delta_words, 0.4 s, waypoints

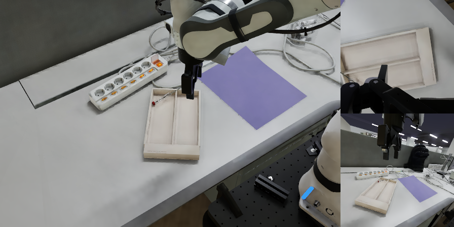R 66 844 795, 7 100 -4, -27 -2 -96, 88. Camera 1115, 0 77 64, 100 0 0

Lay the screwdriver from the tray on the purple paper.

R left 72 down 56 away 46 tipaway 2 ccw 13 tipleft 4
